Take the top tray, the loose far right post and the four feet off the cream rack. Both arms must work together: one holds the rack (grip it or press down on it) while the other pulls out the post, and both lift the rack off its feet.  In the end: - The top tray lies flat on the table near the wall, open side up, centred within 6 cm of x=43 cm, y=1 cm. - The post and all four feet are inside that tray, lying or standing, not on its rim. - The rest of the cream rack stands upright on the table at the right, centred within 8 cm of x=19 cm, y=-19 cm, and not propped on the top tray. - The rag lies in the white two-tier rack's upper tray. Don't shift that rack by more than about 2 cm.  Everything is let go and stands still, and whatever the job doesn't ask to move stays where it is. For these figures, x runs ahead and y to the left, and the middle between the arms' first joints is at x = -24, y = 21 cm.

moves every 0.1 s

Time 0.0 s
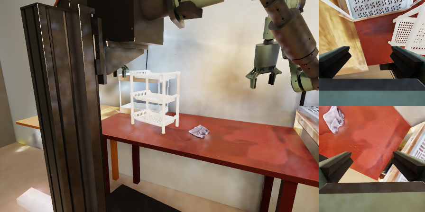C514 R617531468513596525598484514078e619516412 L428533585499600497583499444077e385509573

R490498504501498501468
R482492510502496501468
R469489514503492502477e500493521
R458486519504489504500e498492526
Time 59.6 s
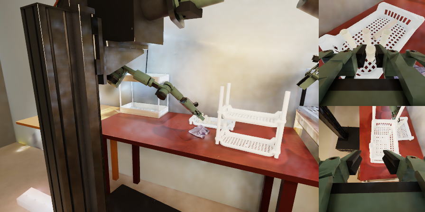C514 R636524436446580528547501588046e635497367 L570595552570568523530501405018e438512541

L500500500500500500516
L500500500500500500515
L500500500500500500505
hold
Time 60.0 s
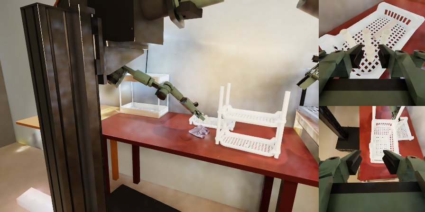C514 R636524436446580528547501588046e635497367 L570595552570568523530501405032e438512541

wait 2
L495491499
L491481497
L485468492499500501500
L478458490499499502500
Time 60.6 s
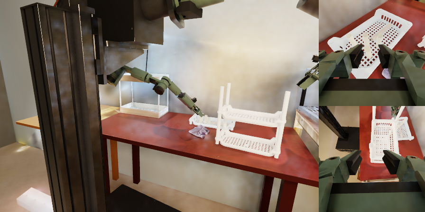C514 R636524436446580528547501588046e635497367 L565585549569569522530500405032e434511547

L476469470496497507540
L474484453494495513540
L476493444493495515533
L479499439492495515514
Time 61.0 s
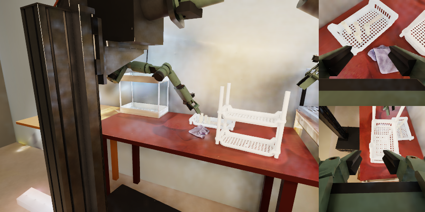C514 R636524436446580528547501588046e635497367 L554579530553582520537498407073e439508546

L483508444492495514500
L488514449493496513500e530488474
L497519471496497508500e522488482
L507519491499499502500
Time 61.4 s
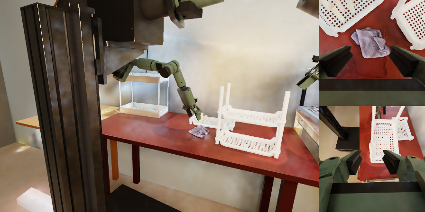C514 R636524436446580528547501588046e635497367 L551585513539591515543497410074e449505536

L504512499
L500503500
hold
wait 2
L504507500
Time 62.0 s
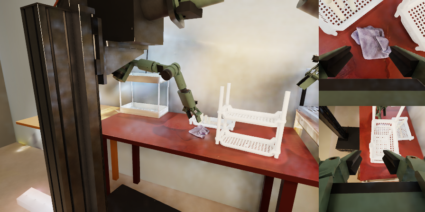C514 R636524436446580528547501588046e635497367 L552588514539591516544497410074e450505534

L508515500
L512522500500501501500
L514526501e515492483
L511522503e512492487
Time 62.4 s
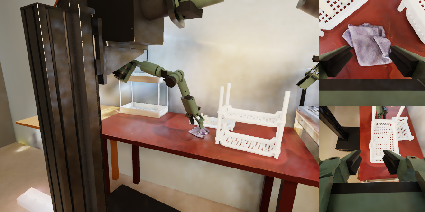C514 R636524436446580528547501588046e635497367 L556597514538591515543497410074e454503529

L508516501
L507514501
L506513501
L504506502
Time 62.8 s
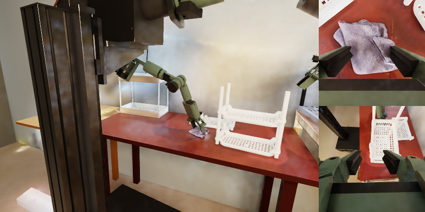C514 R636524436446580528547501588046e635497367 L559603515538591515543497410074e458500526

L501501502
L500498501500500500460
L500496500500500500460
L500495500500500500460
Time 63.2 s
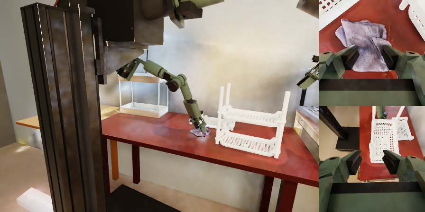C514 R636524436446580528547501588046e635497367 L560601513539591514542496409040e458499526

L499496501500500500460e505490506
L499496501500500501468e505489506
L500495501500500501472
L500497500500500500472
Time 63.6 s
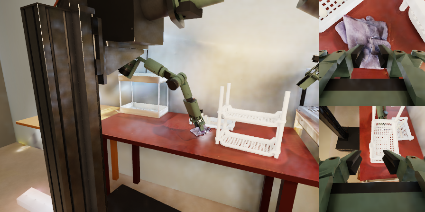C514 R636524436446580528547501588046e635497366 L559600514538591515542497409029e460496528

L500500501500500500472
hold
hold
hold
hold
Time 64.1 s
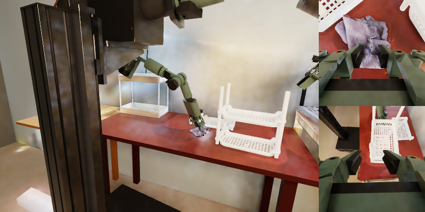C514 R636524436446580528547501588046e635497366 L559600514538591515542497409029e460496529

L500489500
L500478500
L495462506
L490451510
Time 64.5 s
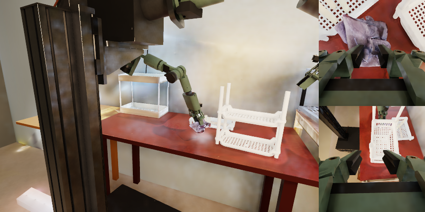C514 R636524436446580528547501588046e635497366 L557589515538592514542497409029e458491537

L481448518
L472450527
L468451531
L469451529
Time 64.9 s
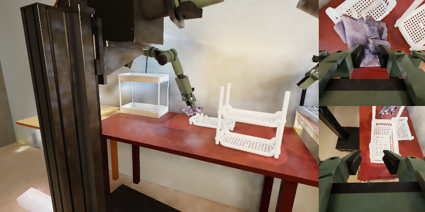C514 R636524436446580528547501588046e635497366 L546567525538592514542497409029e451482557

L470451529
L469450529
L469450529
L469450528
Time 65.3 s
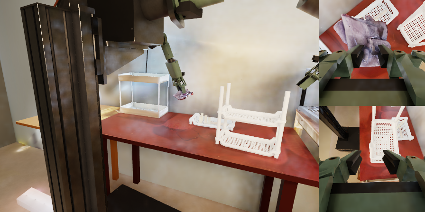C514 R636524436446580528547501588046e635497366 L532546536538592514542497409029e440471572

L469450528
L469451528e472482524
L468452530e470484523
L468453529
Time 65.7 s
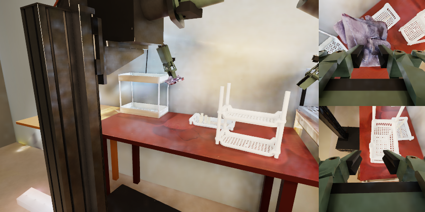C514 R636524436446580528547501588046e635497366 L518525548537592514542497410029e427462583

L468457535500501500490
L466463540500502500490
L466471547500503499490
L466479552500504499490e446500516
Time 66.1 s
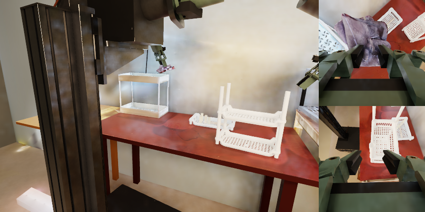C514 R636524436446580528547501588046e635497366 L504510566539591513537497407029e408455592

L467489554500505500490e448507511
L468497556499506501490
L469500556499506500490
L469501558500506500490
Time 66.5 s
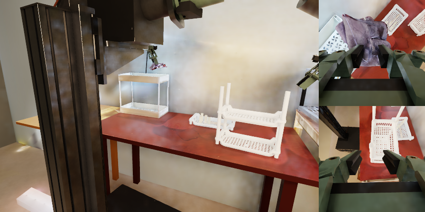C514 R636524436446580528547501588046e635497366 L491508589539592509526498404029e387456595

L468502558500506500490
L469501557499506500490
L469503557499506500490e476505498
L470504556499506500490e483506498
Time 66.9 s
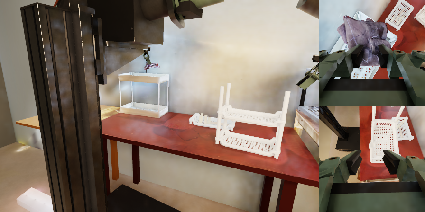C514 R636524436446580528547501588046e635497366 L478509614540591504515498401029e374457594

L475522545499505500490
L481537535499503500490
L489540516
L497538502
